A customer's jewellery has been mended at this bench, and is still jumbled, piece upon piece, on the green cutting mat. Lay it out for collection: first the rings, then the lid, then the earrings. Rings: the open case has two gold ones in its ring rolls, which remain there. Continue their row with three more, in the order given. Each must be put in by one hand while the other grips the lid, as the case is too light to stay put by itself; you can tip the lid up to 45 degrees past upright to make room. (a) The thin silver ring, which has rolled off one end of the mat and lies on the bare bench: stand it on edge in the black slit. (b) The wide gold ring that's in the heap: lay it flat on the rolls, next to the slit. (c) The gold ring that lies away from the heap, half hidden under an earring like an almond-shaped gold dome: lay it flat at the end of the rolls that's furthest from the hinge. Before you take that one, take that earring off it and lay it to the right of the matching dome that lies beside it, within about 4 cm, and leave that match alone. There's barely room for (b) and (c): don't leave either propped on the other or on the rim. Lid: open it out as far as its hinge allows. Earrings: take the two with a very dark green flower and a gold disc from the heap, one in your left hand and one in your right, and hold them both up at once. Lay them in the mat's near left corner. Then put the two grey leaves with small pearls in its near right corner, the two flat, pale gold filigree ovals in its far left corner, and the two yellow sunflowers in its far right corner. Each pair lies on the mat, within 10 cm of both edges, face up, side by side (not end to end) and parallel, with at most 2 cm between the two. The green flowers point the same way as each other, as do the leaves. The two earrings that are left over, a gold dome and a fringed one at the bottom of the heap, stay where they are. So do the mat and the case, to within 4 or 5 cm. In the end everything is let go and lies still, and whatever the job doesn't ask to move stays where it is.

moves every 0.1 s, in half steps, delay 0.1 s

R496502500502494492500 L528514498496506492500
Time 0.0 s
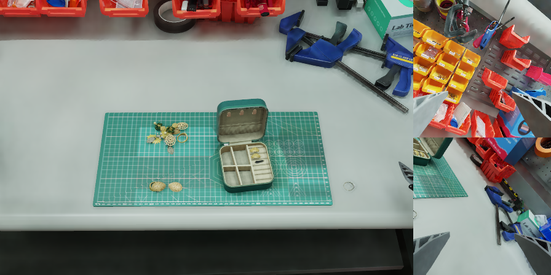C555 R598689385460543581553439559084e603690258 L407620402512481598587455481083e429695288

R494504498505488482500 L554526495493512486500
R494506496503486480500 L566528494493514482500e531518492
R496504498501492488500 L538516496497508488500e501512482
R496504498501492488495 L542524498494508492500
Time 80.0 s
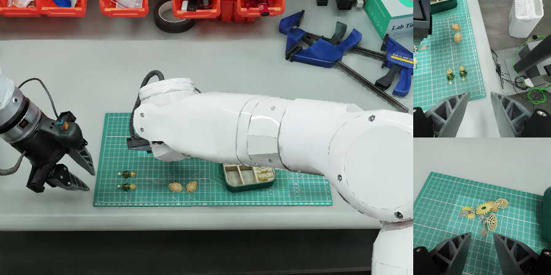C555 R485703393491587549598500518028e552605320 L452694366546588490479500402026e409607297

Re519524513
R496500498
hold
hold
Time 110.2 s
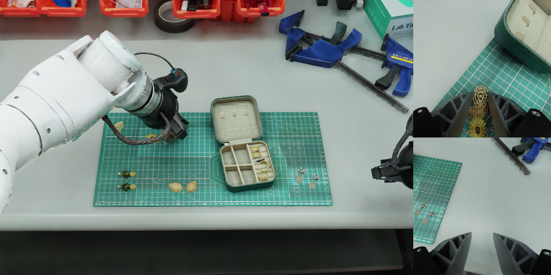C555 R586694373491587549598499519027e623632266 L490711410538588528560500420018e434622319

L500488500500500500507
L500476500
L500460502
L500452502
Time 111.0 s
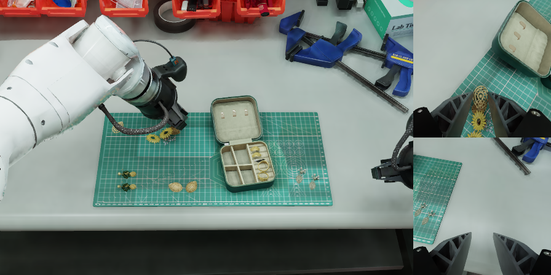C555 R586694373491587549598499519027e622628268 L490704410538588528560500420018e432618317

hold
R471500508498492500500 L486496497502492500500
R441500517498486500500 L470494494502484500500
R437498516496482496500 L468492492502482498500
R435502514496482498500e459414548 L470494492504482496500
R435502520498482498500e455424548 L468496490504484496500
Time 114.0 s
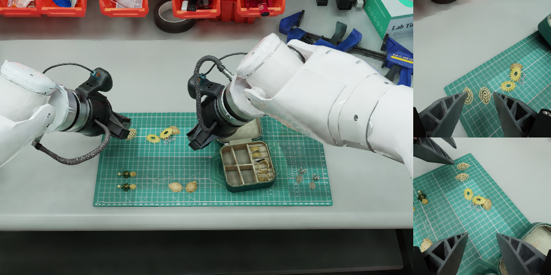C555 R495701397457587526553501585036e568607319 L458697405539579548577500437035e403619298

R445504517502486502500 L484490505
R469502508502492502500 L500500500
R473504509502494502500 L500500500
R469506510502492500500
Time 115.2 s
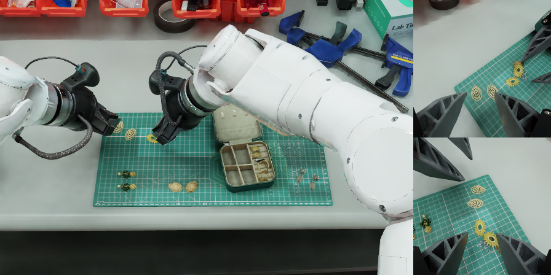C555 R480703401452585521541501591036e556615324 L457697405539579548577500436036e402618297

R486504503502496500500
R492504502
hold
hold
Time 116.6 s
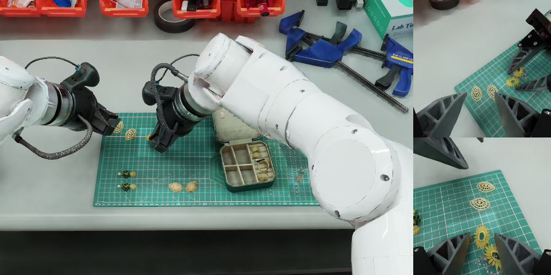C555 R476712403449584516530500595028e550624327 L457697405539579548577500436036e402618297

R504506496498500498494
R504506498498500498494
R504504498500500498494
R504504500500500500494
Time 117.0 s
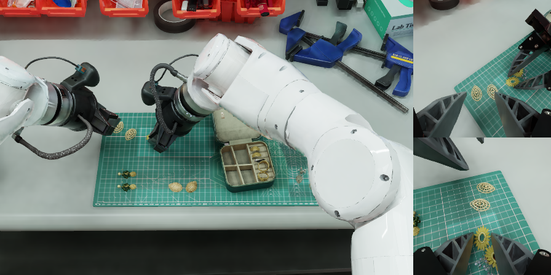C555 R476712402449585516530500596021e550624327 L457697405539579548577500436036e402618297

R504506500500500500494
R504506500500502500495
R504504500500502498507
R498496498
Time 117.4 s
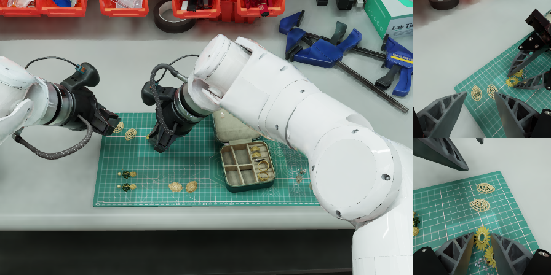C555 R476712403449584516530500595021e550623327 L457697405539579548577500436036e402618297

R492488496
R490464495
R488440499
R492454502e490474491
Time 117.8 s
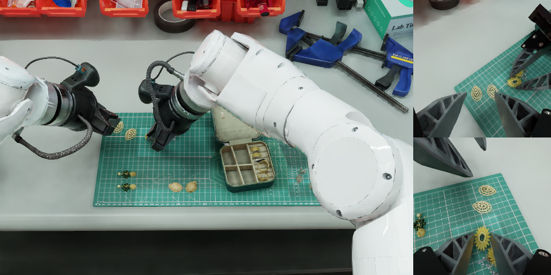C555 R475706402450585516530500595021e549621326 L457697405539579548577500436036e402618297

R494484502
hold
hold
hold
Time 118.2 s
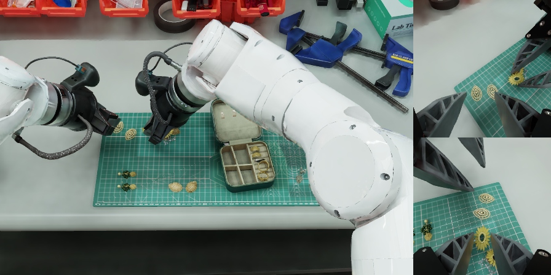C555 R474704402450585516530500595021e550617325 L457697405539579548577500436036e403618297

hold
R528488496496514498500 L518502499500502500500
R556480493494528494500 L536502498500506500500
R548480499496522496500 L536504496500506500500
R544484492496520498500 L536506496500506498500
R560484493494530496500 L542510496500508498500
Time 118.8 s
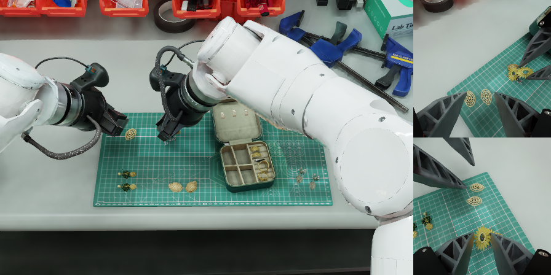C555 R485702401456588521547502588021e556612323 L462697405541578547575500434036e404618299

R546482497496522496500 L536508496500506500500
R544486494498520496500 L534508496500506500500
R562488493496530496500 L542510496500508498500
R550488499498522498500 L534510496500506498500
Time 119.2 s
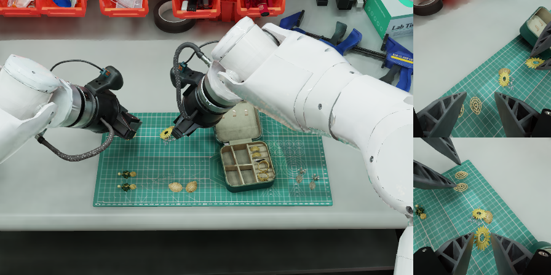C555 R497698400464590527564503577021e563607320 L470699404543578545572500431036e406619301

R548492497498522498500 L532510496500506498500e505514510
R562494495498532496500 L540514496500508498500
R550492499498522496500 L534512496500506498500
R548496495498522498500 L532512498500506500500
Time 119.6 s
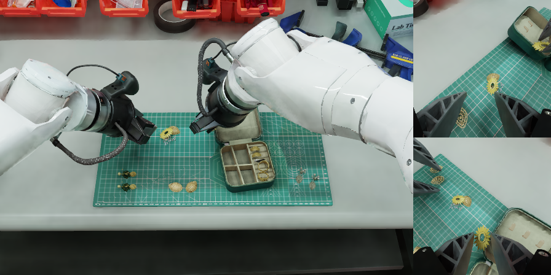C555 R506697400471591531576502565021e569603316 L476701404546577544569500428036e408621304

R566496498500532498500e517472477 L538516496500508500500
R550496499500522498500e507474480 L530514496500506498500
R546500499500518496500 L512506499
R554502499500524496500 L504500500
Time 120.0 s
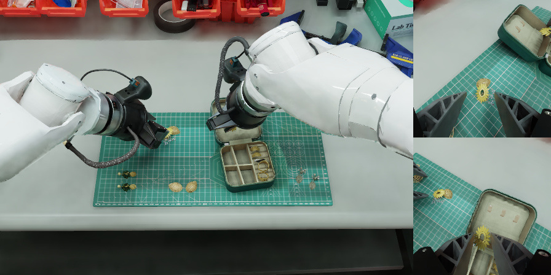C555 R517697399478591535586501550021e572599313 L480703404548577542567500426036e409622305

R564500502502528498500
R562502501502530498500
R562506501502530498500
R560506503504528498500
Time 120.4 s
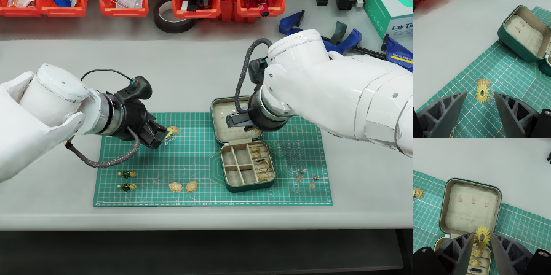C555 R529697400488591541595499530021e575597311 L481703404548577543567500425036e409622305

R562510505504528500500
R560512507504528500500
R560516509504528500500
R555516511504528500500
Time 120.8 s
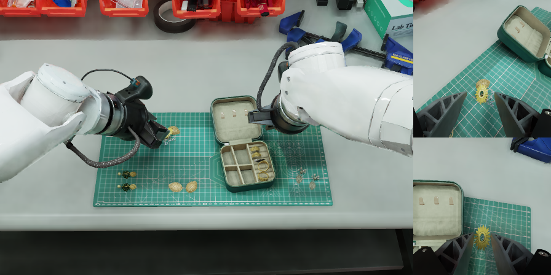C555 R541699402497589546599499510021e578598310 L481703404548577542567499425036e409622306

R553522511504528500500e530526506
R547524511504526500500e534532508
R528518506504516502500
R516516503504512502500
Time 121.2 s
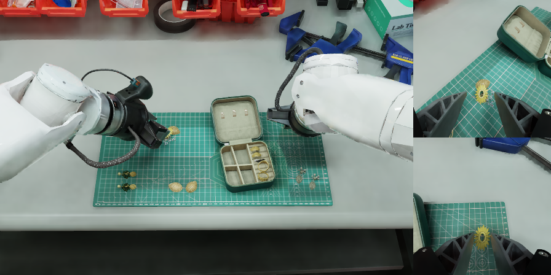C555 R551704405505587549600499491021e582602311 L481703404548577542567499425036e409622306

R514522501504514500500
R512526499502512500500e520530509
R508522498500508500500e526534507
R504516500502508502500
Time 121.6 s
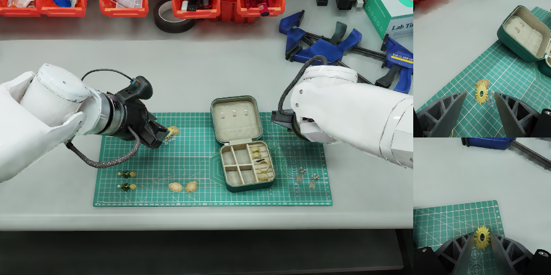C555 R553708405509586550599499484021e584605312 L481703404548577542567499425036e409622306

R504506502502506502500
R504510498
R502512500e516524503
R502514500e520528503
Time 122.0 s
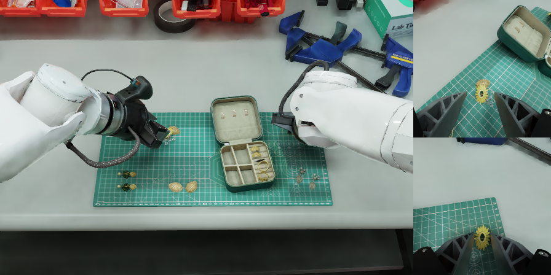C555 R554711405509586550598500482021e586609313 L481703404548577542567499425036e409622306

R500510500
R500502500502502500514
R502498500502502500508
hold
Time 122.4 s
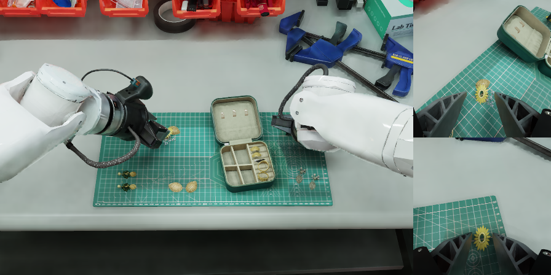C555 R554712405510586551598500481030e588611313 L481703404548577542567499425036e409622306

hold
hold
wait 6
R504472498 L506516504502502500496
R506444498 L511532511502504502500
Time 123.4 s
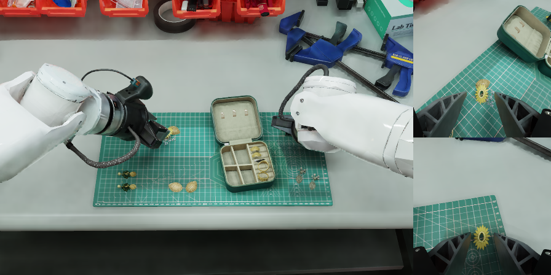C555 R554708404510586550598500481029e590610311 L482705404548576543566500425034e410623306

R525440491500500500505 L508534506
R543454476500498500505e552498459 L502526502
R541474480e548508467 L498518502
R535476480 L498512500
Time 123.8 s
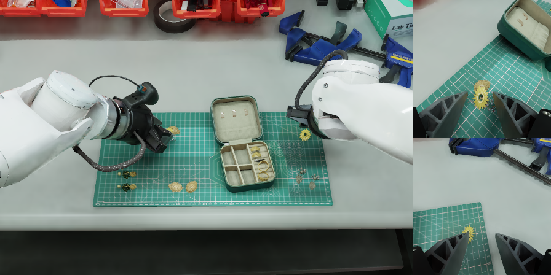C555 R561700402510586550598500482033e596608305 L483709405548577542565500424033e412624308

R546468473 L498508500
R535480482 L498506500
R533484482500500500506 L498504500500500500495
R546476473500498500506 L498502500500500500495
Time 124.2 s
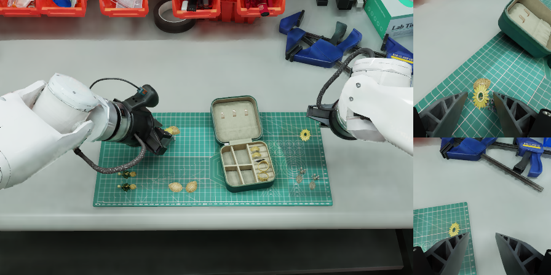C555 R568695397509586550599500483036e603608297 L483710405548577542565500424031e412625308

R558468473500500500506 L498502500500500500494
R556472471 L498502500500500500494
R552476473500500502500e539524452 L498502500500500500494
R545484477e534526458 L498500500500500500494
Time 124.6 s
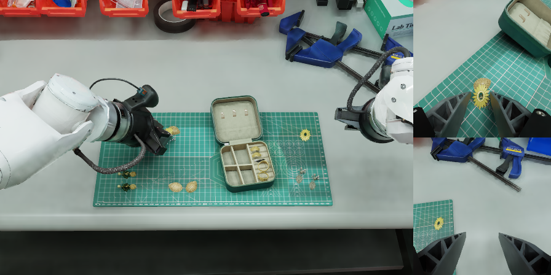C555 R580688391509586550599499484042e610610289 L483710405548577542565500424023e412625308

R527492485 L498500500500500500494
R508496494 L500486500500500500494
L500474500500500500495
L502474502500500500507
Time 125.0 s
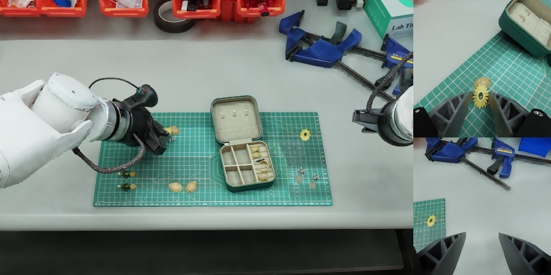C555 R583687390508586551599500483042e613612285 L482709405548577542565500424021e412624308

L502478500
L502478500
L504478500
L504480500e494502496
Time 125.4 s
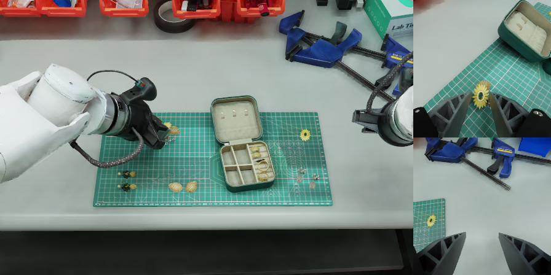C555 R583687389508586551599500483042e613612285 L482705405548577542565501424021e411623307

L502482498e492504496
L504482500
L504484498
L504488500
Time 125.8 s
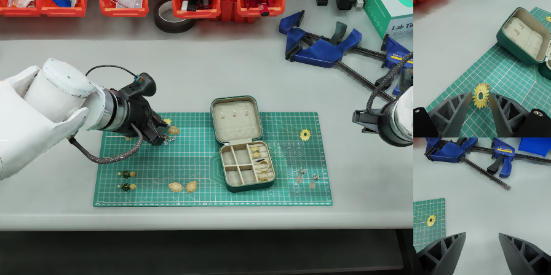C555 R583687389508586550599500483042e613612285 L482702405548577542565500424021e411622307

L504494500
hold
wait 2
L529488492498494500500
L555480485496486502500
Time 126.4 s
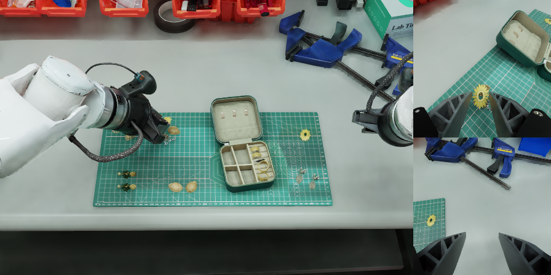C555 R583687389508586550599500483042e613612285 L483701405546578543568500427021e411622307

L577472482496486502500
L549482489498494500500
L546488493500494500500
L556490495498484502500
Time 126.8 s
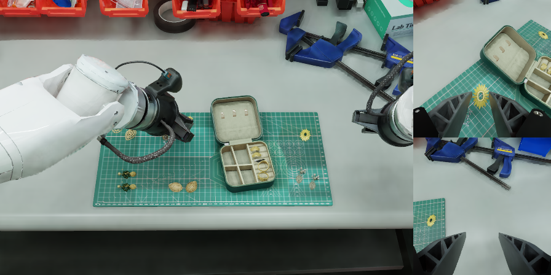C555 R583687389508586550599500483042e613612285 L493697403541579546575499433021e416620310

L581488485496486502500
L549492491498494502500
L546496495498492502500
L556496499498484502500
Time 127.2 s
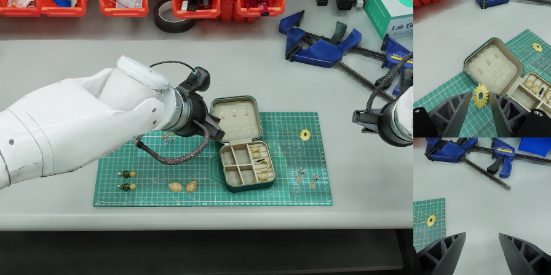C555 R583687389508586550599500483042e613612285 L505696402536581547581499441021e423619314

L552494497498492500500
L540496500498492500500
L544498504498486502500
L562498499498488502500e557512521
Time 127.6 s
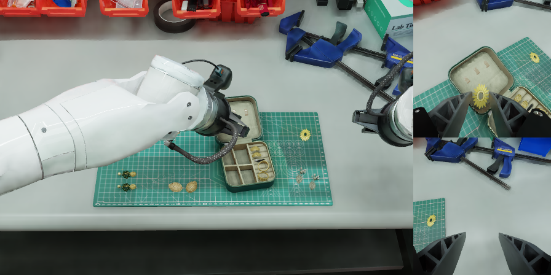C555 R583687389508586550599500483042e613612285 L517695401530582549586499449021e434619318

L560498503500488502500e557516521
L560502503498486500500
L560504505498486500500
L558508509500486500500
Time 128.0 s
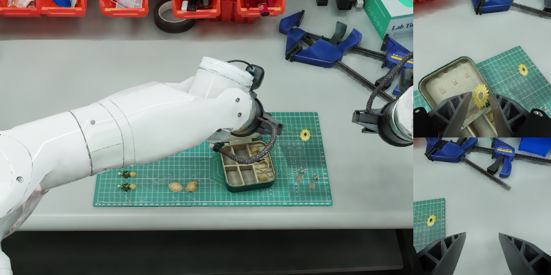C555 R583687389508586550599500483042e613612285 L529695402524583551591499458021e447622321

L557510511500486500500
L553518513498486500500
L549522519498484500500
L543528520500484502500
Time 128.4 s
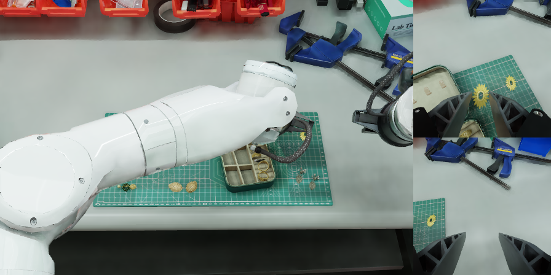C555 R583687389508586550599500483042e613612285 L539698404519583552594499467021e460625322

L537530516500486502500
L521524511500490500500e542534496
L508524508500492500500e524532499
L508526504498492500500
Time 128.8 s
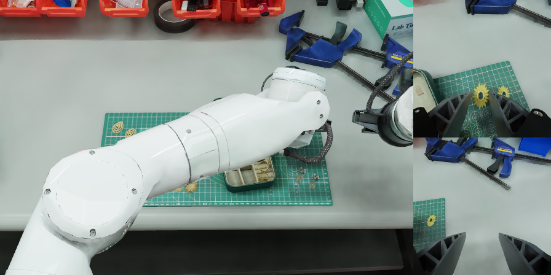C555 R583687389508586550599500483042e613612285 L544703407515583554597500474021e471631321

L510524503500494500500
L504518504500494500500
L500518504
L502514502
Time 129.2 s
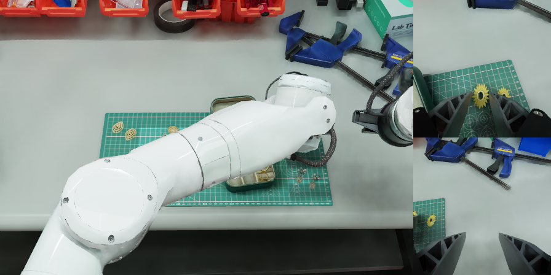C555 R583687389508586550599500483042e613612285 L545707407513583554597500478021e474634321

L500512500
L500514500
L500516500500498500500
L500512500
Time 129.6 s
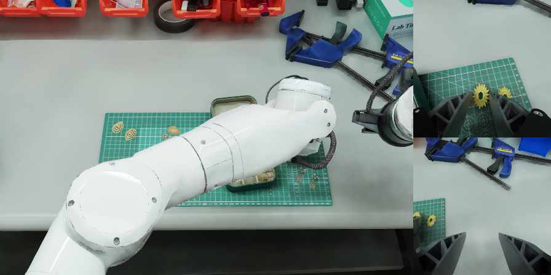C555 R583687389508586550599500483042e613612285 L546710407513584554598499478021e475635321

L500506502
hold
hold
hold
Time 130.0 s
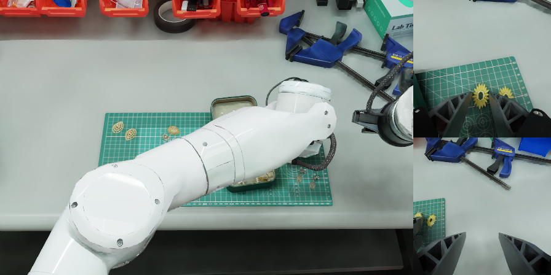C555 R583687389508586550599500483042e613612285 L546711407512583554598500479021e476636321

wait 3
L500500500500500500514
L500500500500500500508
hold
hold
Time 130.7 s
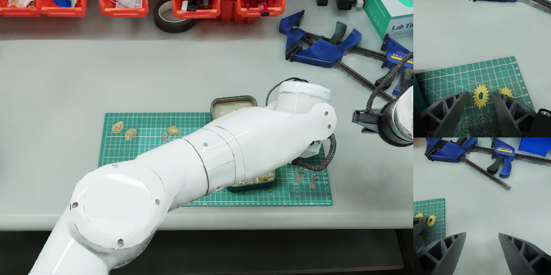C555 R583687389508586550599500483042e613612285 L546711407512583554598500479030e476636321

hold
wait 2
L498484498
L498468498502502500500
L497442490502506500505
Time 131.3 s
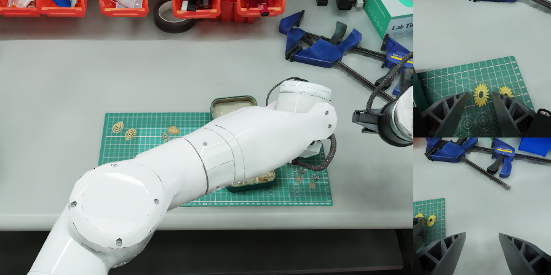C555 R583687389508586550599500483042e613612285 L545708407512583554598500478030e474634321

L493428480500508500505
L493420476502508498507
L494420472502506498505e456470504
L494420470500508500506e462474502
